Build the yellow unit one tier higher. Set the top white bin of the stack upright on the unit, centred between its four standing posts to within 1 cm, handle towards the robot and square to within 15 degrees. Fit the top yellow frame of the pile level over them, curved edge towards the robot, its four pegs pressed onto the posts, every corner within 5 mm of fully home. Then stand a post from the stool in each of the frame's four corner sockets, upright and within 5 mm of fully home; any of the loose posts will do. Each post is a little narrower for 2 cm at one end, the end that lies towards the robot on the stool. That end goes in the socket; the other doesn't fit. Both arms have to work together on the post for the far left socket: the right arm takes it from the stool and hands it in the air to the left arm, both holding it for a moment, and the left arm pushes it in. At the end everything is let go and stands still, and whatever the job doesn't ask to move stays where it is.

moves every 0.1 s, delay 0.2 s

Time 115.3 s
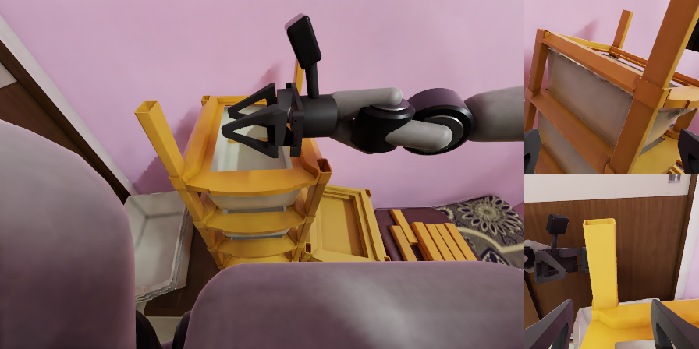C546 R491533311400507503504505600052e607501261 L434560296566486574568471433089e430500211

R524500503497504498500
R529501503496504497500
R538500507497506497500
R525499505498504498500
R525500505497504498500
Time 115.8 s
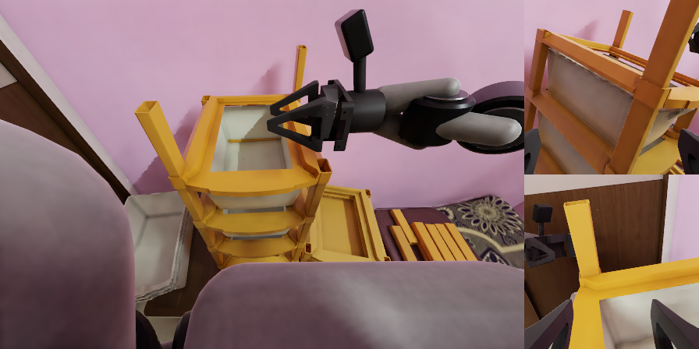C546 R506534313401512511512510599052e610500245 L434560296566486574568471433089e430500211

R531501505497504497500e496498473
R540501509497506497500e496499469
R525498506499504497500
R523497505499503498500
R531500505497504497500
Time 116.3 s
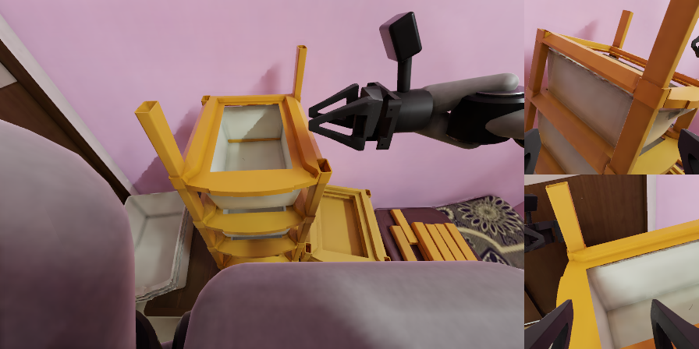C546 R520535316403518518521514597052e609500232 L434560296566486574568471433089e430500211

R540500509497506497500
R526498506498504498500
R524500505498504498500
R530501505497504497500
R539501509497506496500
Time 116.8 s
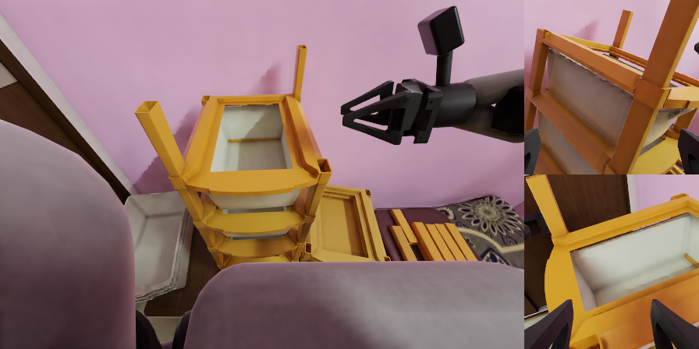C546 R533537319405523523527519594052e609502225 L434560296566486574568471433089e430500211

R526500506499504497500
R524503504498503497500
R530507505497504497500
R538508508497506496500
R525505505497504497500
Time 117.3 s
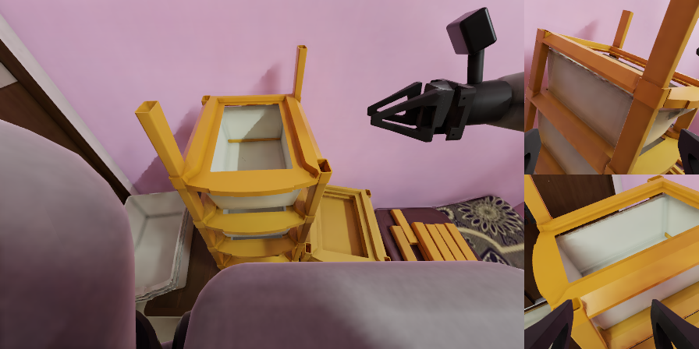C546 R548539322409529530536521591052e608503221 L434560296566486574568471433089e430500211

R523508505497504497500
R528512506497504497500
R535516508495506496500
R523511504496504497500
R521512504496505496500
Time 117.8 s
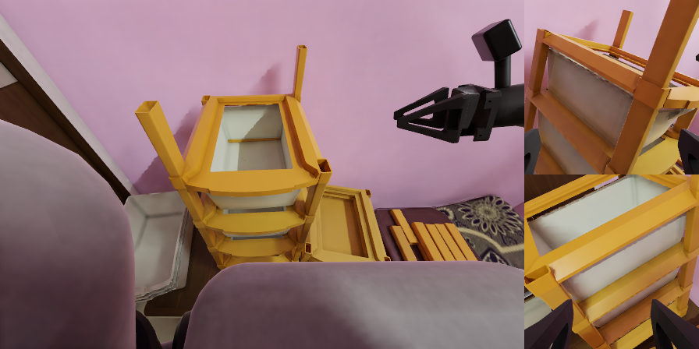C546 R561543326413535535545523586052e608503220 L434560296566486574568471433089e430500211

R526516506495507495500
R533521508494509494500
R520513506496506496500
R518515505496506496500
R521521507495507495500
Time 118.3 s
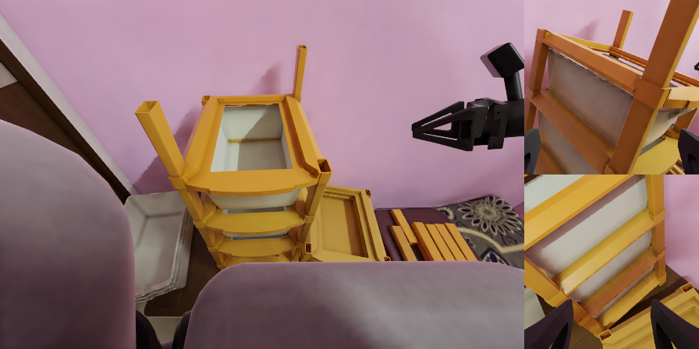C546 R574551328421545542557526578052e609503222 L434560296566486574568471433089e430500211

R529527508493509493500
R518518505495506495500
R515519505496505496500
R519525507495507495500
R524533507493509494500
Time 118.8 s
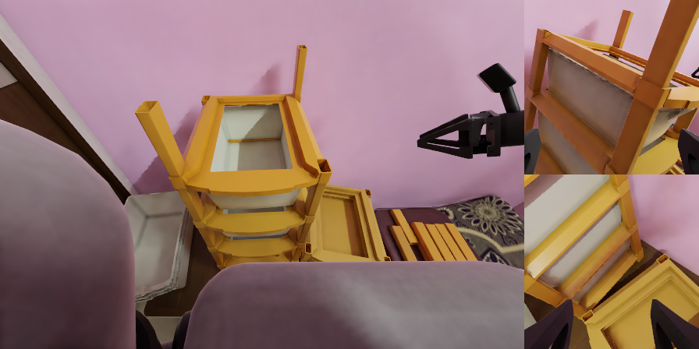C546 R583560332430554547567526569052e609502225 L434560296566486574568471433089e430500211

R515522504495506496500
R513522504495505496500
R517527506495507495500
R521534507493509495500
R512523503495505497500
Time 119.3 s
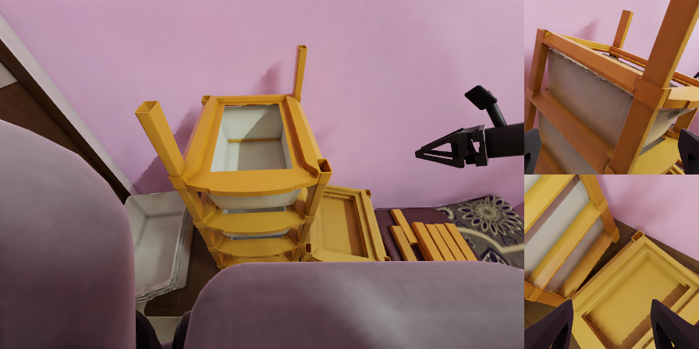C546 R593572336442564551578524558052e610502231 L434560296566486574568471433089e430500211

R512522504495505497500
R517527506495507495500
R520533507494509495500
R511522504495505497500
R512522504495505497500
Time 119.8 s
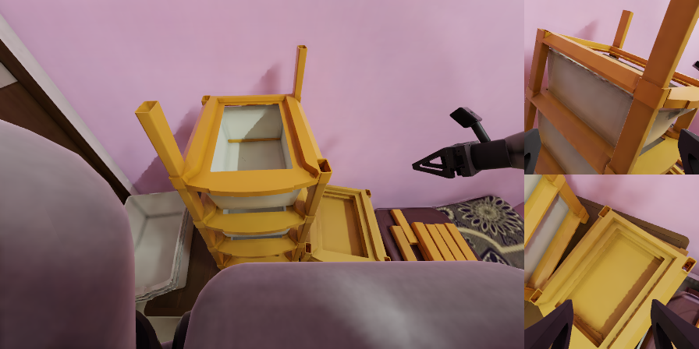C546 R602586339454572552587523545052e611503239 L434560296566486574568471433089e430500211

R517527506495507495500
R520533506494509495500
R510522504496505497500
R511522505496505497500
R517526507495507495500
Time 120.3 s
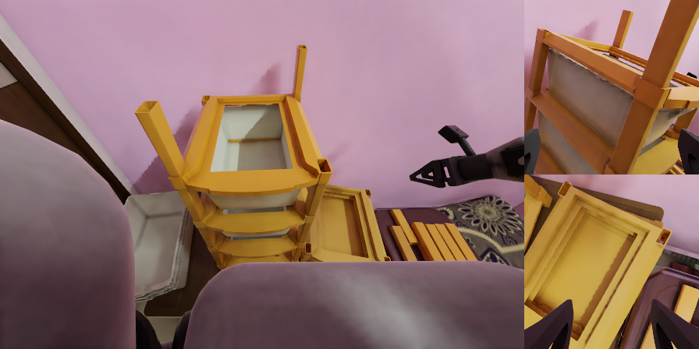C546 R608598340465579550592520534052e612505248 L434560296566486574568471433089e430500211

R519532507494509495500
R510522504495505497500
R511521505496505497500
R517525508495507495500e503516519
R519532507494509495500
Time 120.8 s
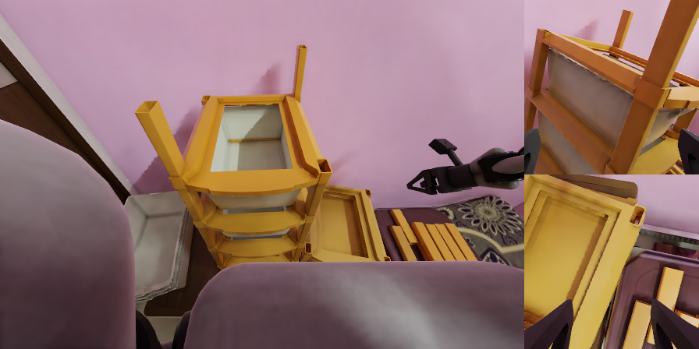C546 R617610343477585547597514521052e613511258 L434560296566486574568471433089e430500211

R510526501495505497500
R511527499494505497500
R516528505495507496500
R518532507494509495500
R507524504495505497500
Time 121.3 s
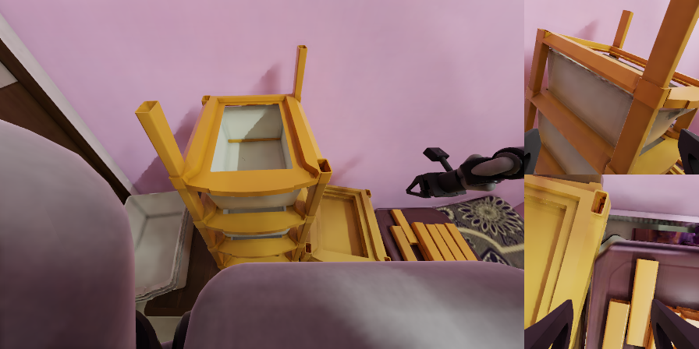C546 R625621346489590542599508509052e613517266 L434560296566486574568471433089e430500211

R505524503496504498500
R510529504496506497500
R513534503496507496500
R503528501496504498500
R499522501
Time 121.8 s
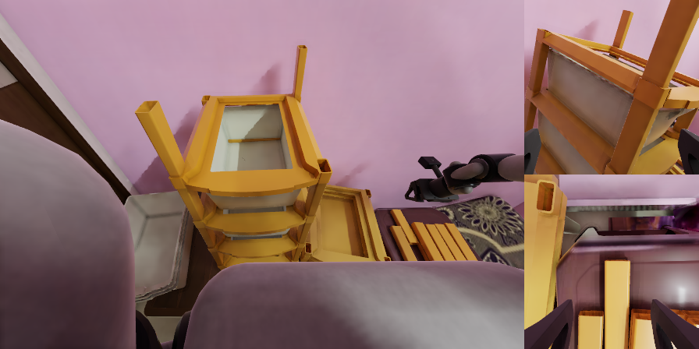C546 R633636349501593536600500497052e611527276 L434560296566486574568471433089e430500211

R500518502
R501518501
R500517500
R498513502
R498509503
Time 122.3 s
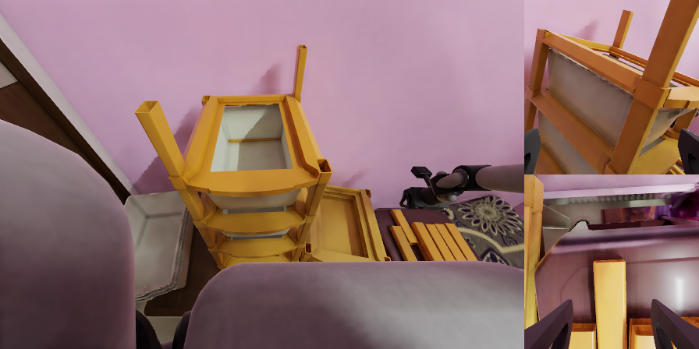C546 R633646349503594533600499495052e609535281 L434560296566486574568471433089e430500211

R498508502
R499507501
R500506501
R499506502
R499506502
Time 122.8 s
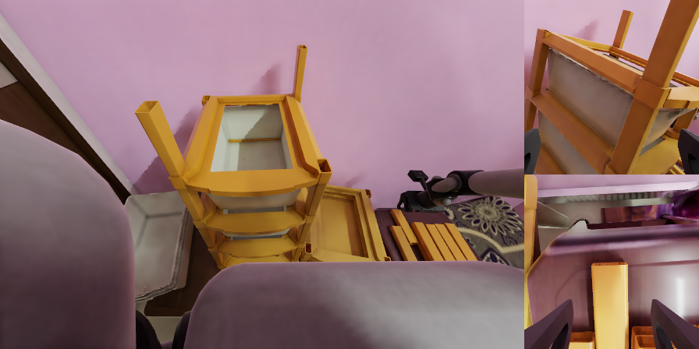C546 R633649349503594533600499495052e608538282 L434560296566486574568471433089e430500211

R498505502
R499503502
R499501502
R499500502
hold
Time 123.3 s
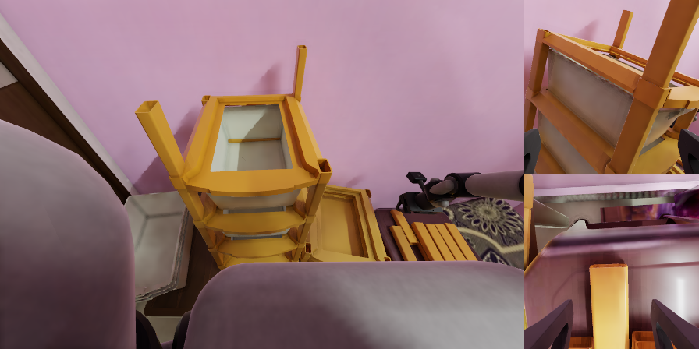C546 R633651349503594533600499495052e607540283 L434560296566486574568471433089e430500211

hold
hold
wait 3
R500502500
R500504499
R499506498
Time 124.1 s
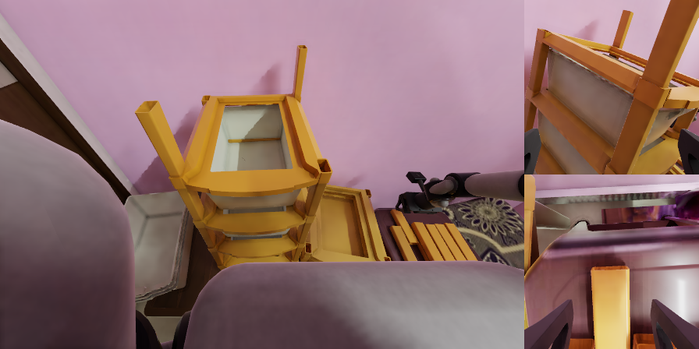C546 R633651350502594534600499495052e607540283 L434560296566486574568471433089e430500211

R499506499500499500500
R499505500
R500505499
R500505499500499500500
R500503499
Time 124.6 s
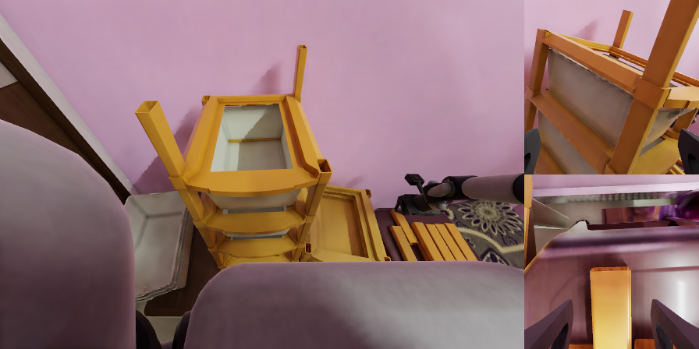C546 R633654349502594534600499496052e607542283 L434560296566486574568471433089e430500211

R499503500
R499504500
R499506499
R500506499
R500506499
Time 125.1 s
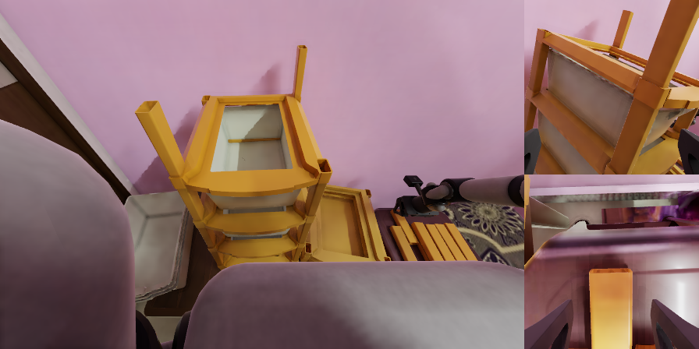C546 R633657349502594534600499497052e606544284 L434560296566486574568471433089e430500211

R499505500500499500500
R499506499
R499503500
R499503500
R500504500
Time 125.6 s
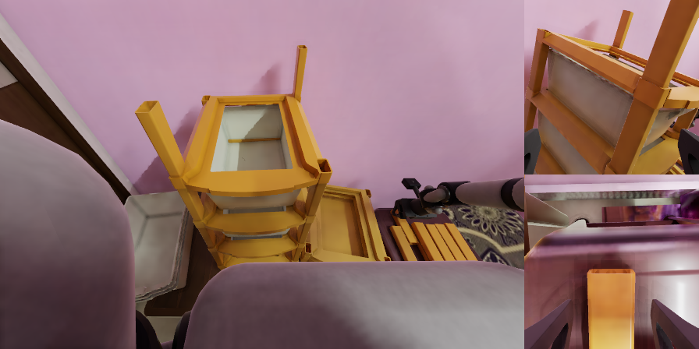C546 R633659349502594534600499497052e605546285 L434560296566486574568471433089e430500211

R500505500
R499506499
R499506500
R499506500
R500506499
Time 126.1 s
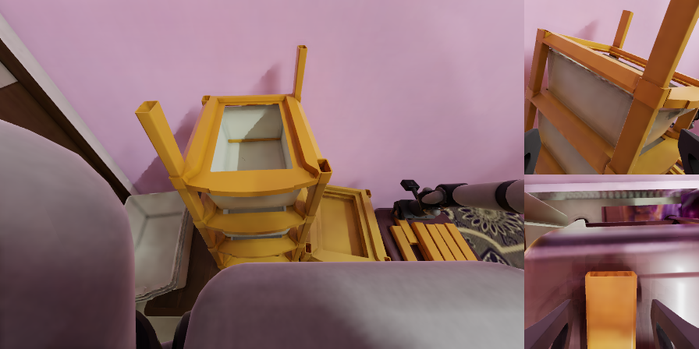C546 R633662349502594534600499497052e604548285 L434560296566486574568471433089e430500211

R500503500
R500501500500500500470
R499499500500500500470
R500499500500500500483
R500499499500500500490
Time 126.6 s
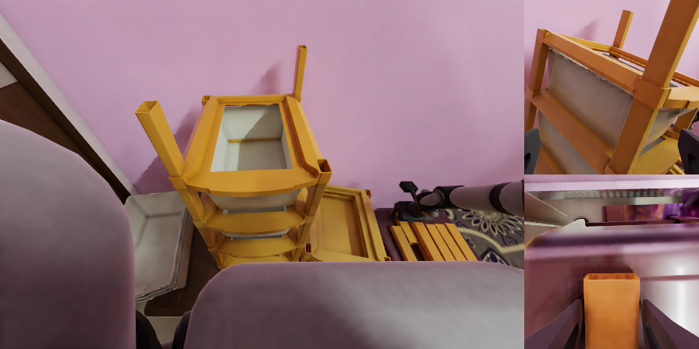C546 R633663349502594534600499497033e604549286 L434560296566486574568471433089e430500211

R500499499500500500490
R500499500500500500490
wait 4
R500495500
R500490500
R501482501
R504477499
R503460499
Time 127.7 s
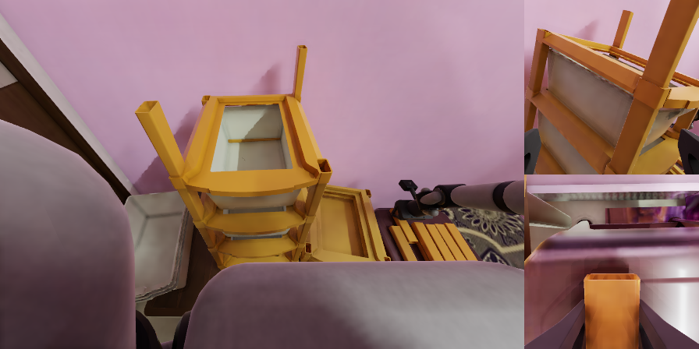C546 R632660350500594535600500498032e605545284 L434560296566486574568471433089e430500211

R501445498501500500490
R495437499505496504490
R491438496508492506490
R485443490508490508490
R483444490507490509490
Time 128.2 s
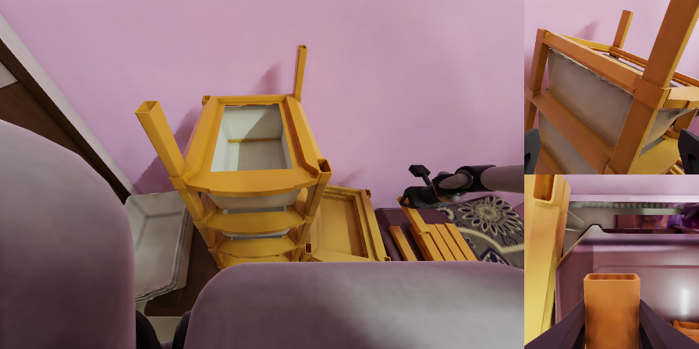C546 R627636348493592539600506505032e611528274 L434560296566486574568471433089e430500211

R482442493508490509490
R483441494509490508490
R482443491508489508490
R481444490508489509490
R481443491508490509490
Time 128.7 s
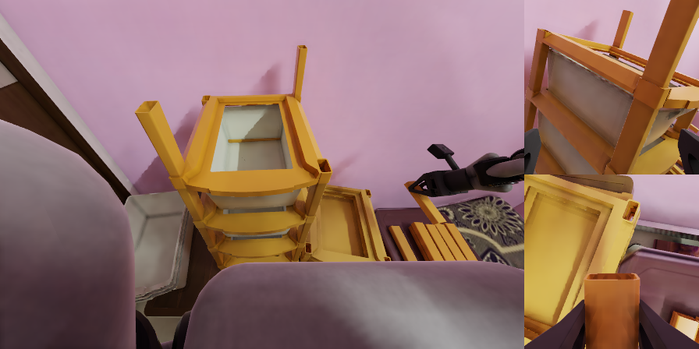C546 R616609343469583546594520526032e614511256 L434560296566486574568471433089e430500211

R481445490508490509490
R481446490507490508490
R480446489507490508490
R479445490507490509490
R480444490508490509490
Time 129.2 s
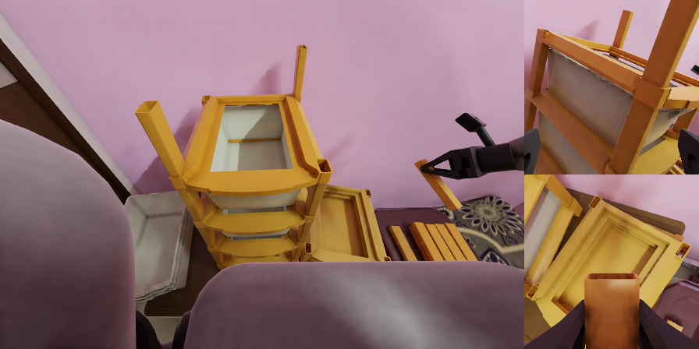C546 R604582337447570548583531547032e612503239 L434560296566486574568471433089e430500211

R479443491508489509490
R478444490508489509490
R475447489508489509490
R473448489508488510490
R469451488508488511490
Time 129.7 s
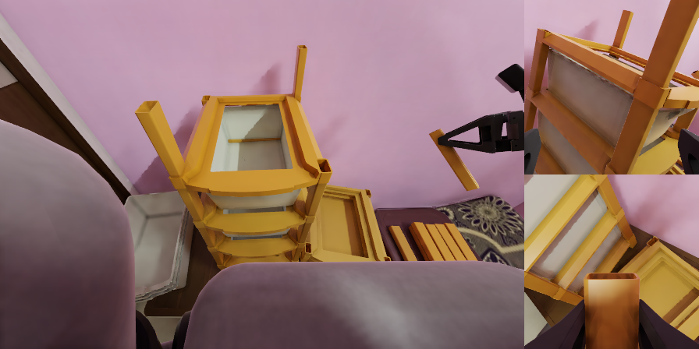C546 R593555332427553544566536566032e610501228 L434560296566486574568471433089e430500211

R466453488509488511490
R461457486509487512490
R459459487510487512490
R462470488509488510490
R466479489507490508490
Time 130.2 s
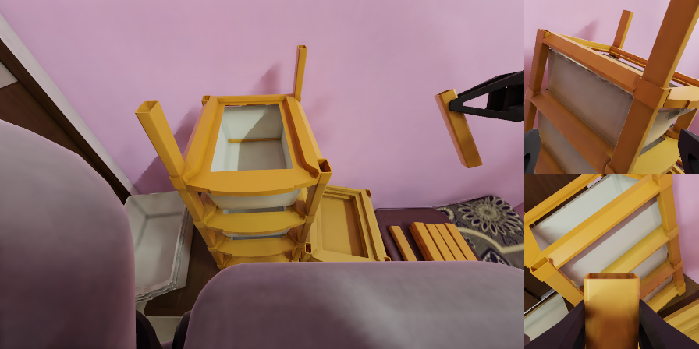C546 R576535326412533533544536582032e609501222 L434560296566486574568471433089e430500211

R469482490506491507490
R481490493503495505490
R479493493503495505490
R471493492505493507490
R464491489506491508490
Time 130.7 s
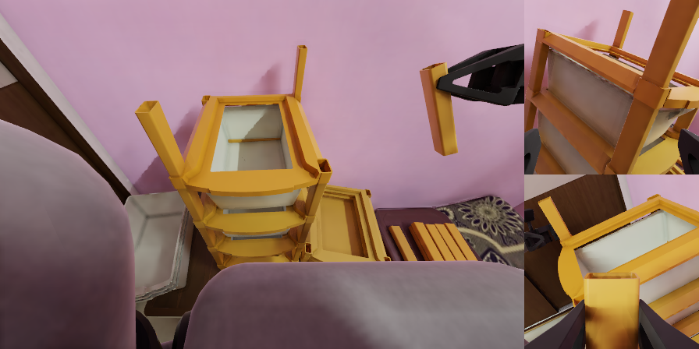C546 R561525321404518522526531591032e608502221 L434560296566486574568471433089e430500211

R479494494503494505490
R478495494503494505490
R471493493505493506490
R463494490505491507490
R477496495502494505490
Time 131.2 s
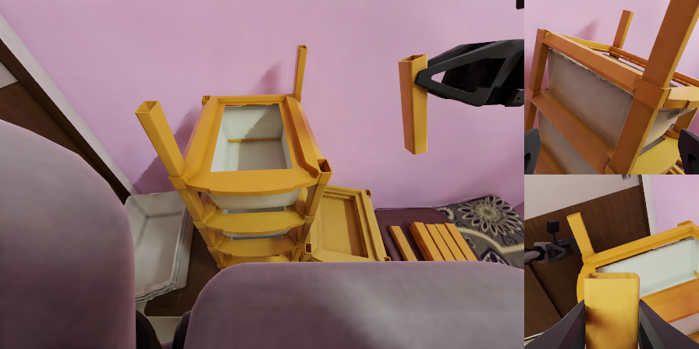C546 R546521316401505510511524597032e609502223 L434560296566486574568471433089e430500211

R478499496502495505490
R471499494504494506490
R465501492503493506490
R478500496502496504490
R483504499
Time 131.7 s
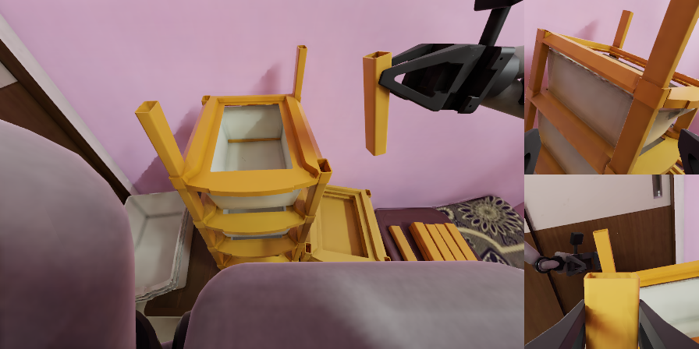C546 R532520313400496498497517598032e610501229 L434560296566486574568471433089e430500211

R484507501
R482509499
R486508499
R489506499
R491505500
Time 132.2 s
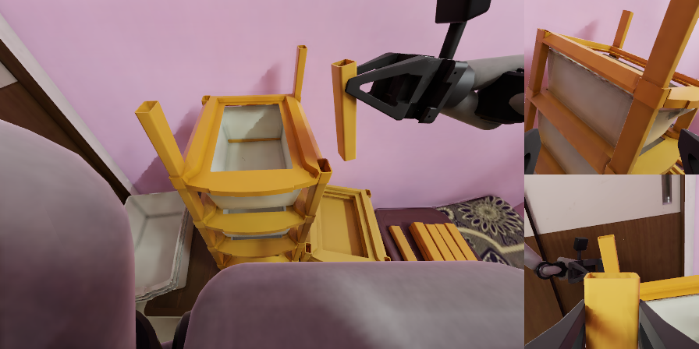C546 R524522312400494497496516599032e610501234 L434560296566486574568471433089e430500211

R492504500
R493504500
R494504499
R494504499
R494504500
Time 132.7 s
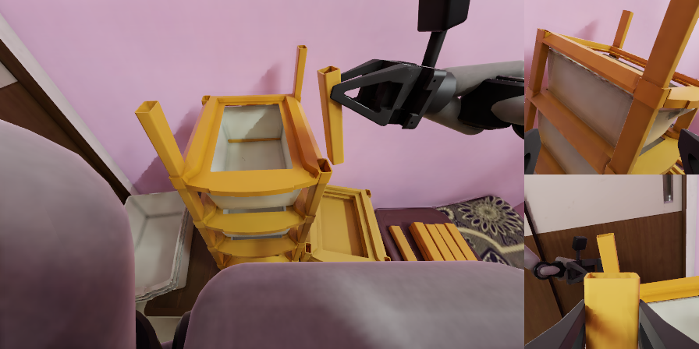C546 R521524312400494497496516599032e610501237 L434560296566486574568471433089e430500211

R495503500
R497502500
hold
hold
hold
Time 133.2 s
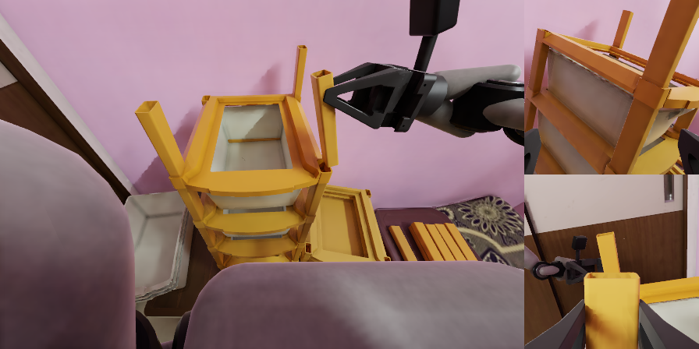C546 R519525312400494497496517599032e610501238 L434560296566486574568471433089e430500211

R499503500
R499505500499499499490
R499506500
R499506500
R500506500500500499490
R500505501
R500505502
